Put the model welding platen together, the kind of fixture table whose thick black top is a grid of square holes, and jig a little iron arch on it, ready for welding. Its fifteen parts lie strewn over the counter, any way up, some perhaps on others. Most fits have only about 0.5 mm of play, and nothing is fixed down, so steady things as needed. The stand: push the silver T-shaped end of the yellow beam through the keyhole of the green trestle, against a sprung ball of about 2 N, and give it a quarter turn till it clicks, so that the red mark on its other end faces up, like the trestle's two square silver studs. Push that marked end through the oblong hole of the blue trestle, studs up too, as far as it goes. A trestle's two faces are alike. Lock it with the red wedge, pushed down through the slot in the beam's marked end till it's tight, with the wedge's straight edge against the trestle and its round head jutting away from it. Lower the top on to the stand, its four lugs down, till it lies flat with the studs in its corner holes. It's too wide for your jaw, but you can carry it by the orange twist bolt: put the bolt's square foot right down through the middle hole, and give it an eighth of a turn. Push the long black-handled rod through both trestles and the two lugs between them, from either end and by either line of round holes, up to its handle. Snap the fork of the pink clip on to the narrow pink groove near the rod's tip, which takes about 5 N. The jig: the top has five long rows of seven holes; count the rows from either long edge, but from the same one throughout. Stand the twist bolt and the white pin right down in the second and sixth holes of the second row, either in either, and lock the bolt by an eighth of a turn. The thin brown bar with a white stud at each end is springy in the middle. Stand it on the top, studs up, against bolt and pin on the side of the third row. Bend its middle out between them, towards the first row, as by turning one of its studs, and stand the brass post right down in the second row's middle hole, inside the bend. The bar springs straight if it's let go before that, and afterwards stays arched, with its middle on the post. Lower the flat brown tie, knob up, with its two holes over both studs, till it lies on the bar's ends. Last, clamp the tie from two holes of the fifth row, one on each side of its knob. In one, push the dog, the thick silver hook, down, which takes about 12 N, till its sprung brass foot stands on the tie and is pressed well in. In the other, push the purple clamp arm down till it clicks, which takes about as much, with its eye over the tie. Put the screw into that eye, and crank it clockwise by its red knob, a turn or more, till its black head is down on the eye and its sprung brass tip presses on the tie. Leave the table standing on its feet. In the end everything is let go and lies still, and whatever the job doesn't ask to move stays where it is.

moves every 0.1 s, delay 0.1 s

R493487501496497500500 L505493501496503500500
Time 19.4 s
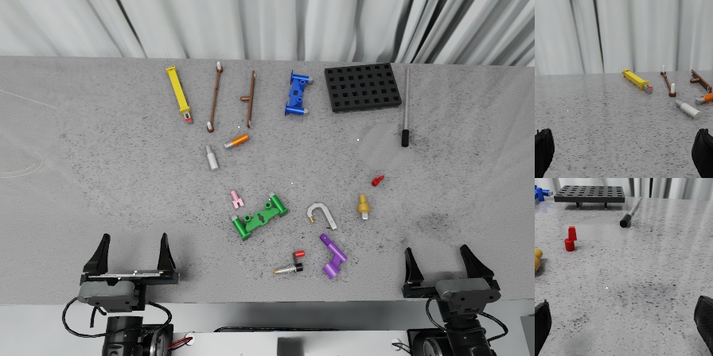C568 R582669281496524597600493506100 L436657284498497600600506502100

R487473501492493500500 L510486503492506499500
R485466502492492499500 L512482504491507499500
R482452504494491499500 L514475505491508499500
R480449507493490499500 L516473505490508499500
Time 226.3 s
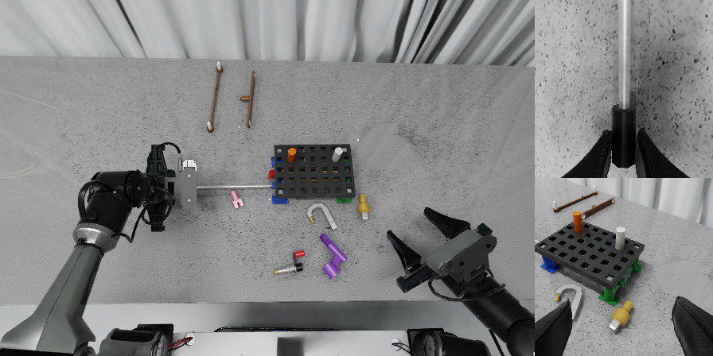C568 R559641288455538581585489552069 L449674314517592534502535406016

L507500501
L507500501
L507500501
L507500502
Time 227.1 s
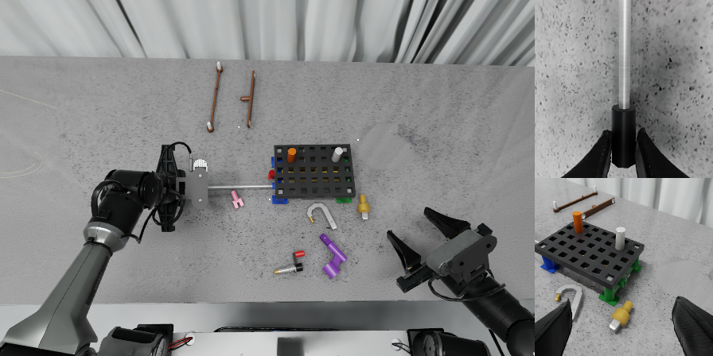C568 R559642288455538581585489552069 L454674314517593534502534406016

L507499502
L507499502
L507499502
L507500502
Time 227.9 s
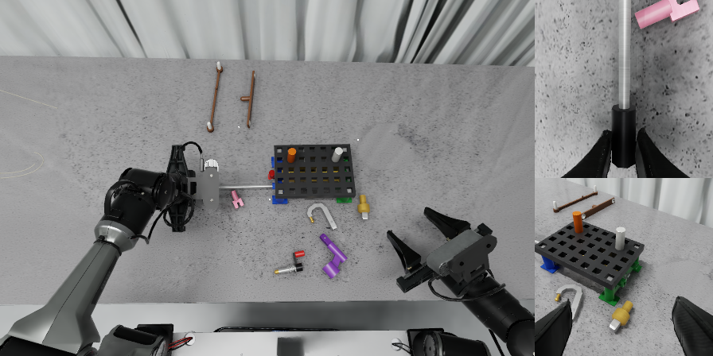C568 R559642288455538581585489552069 L459674314517593533502534406016

L507499503
L507499502
L507499502
L507499502
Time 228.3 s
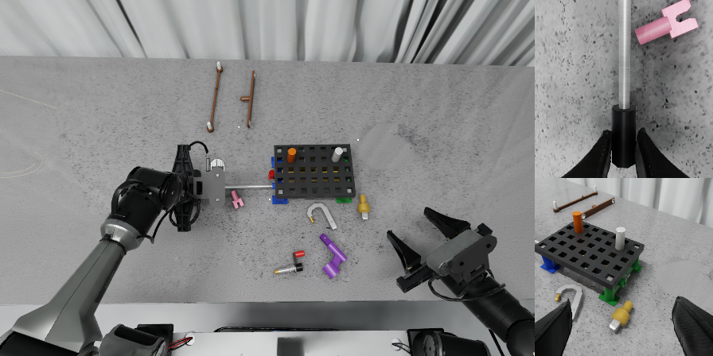C568 R559642288455538581585489552069 L462674314517593534502534406016

L507499502
L506499503
L507499503
L507499502
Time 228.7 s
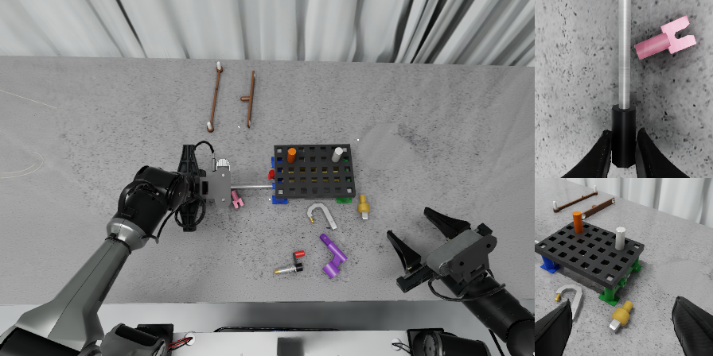C568 R559642288455538581585489552069 L465674314517593534502534406016

L506499502
L506499502
L507499502
L506499502
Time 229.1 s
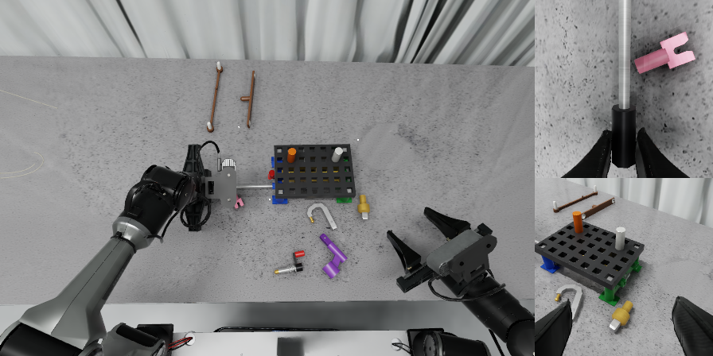C568 R559642288455538581585489552069 L467674314517593534502534406016

L506499502
L507499502
L506499502
L506499502
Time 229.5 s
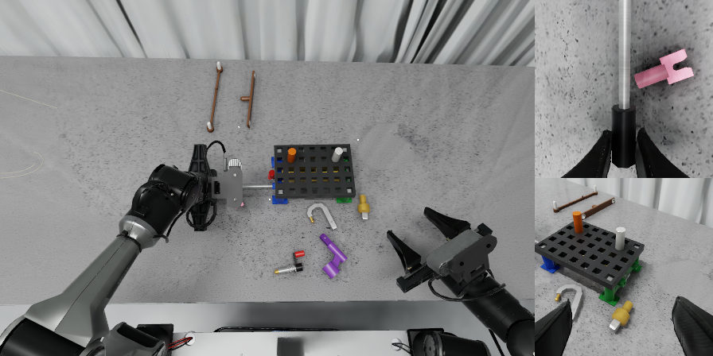C568 R559642288455538581585489552069 L470674314517593534502534406016

L506499502
L506499502
L506499501501501501490
L506499501
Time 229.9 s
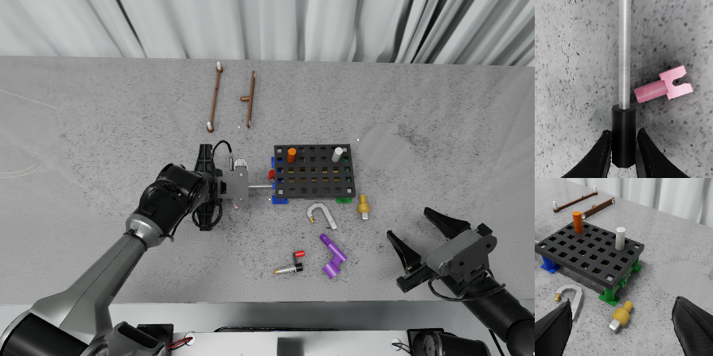C568 R559642288455538581585489552069 L473674315517593534502534406017

L505499501
L505498501
L506498501
L505498501
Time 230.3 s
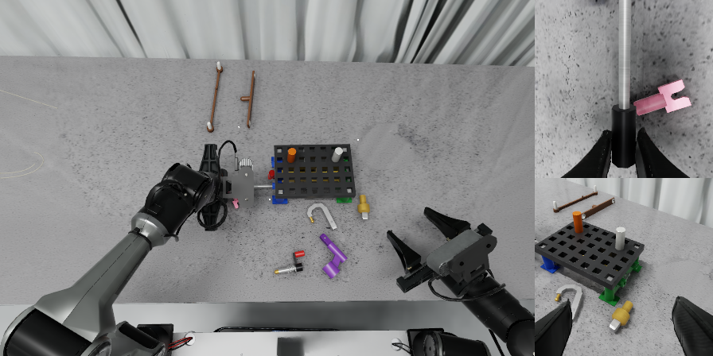C568 R559642288455538581585489552069 L475674315517593534502534406017

L505498502
L506498502
L505498501
L506498501
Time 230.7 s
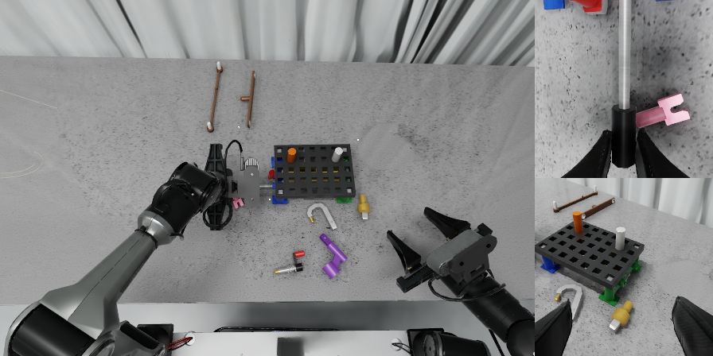C568 R559642288455538581585489552069 L478674315517593533502534406017

L506498501
L507499501
L507499501
L507499501
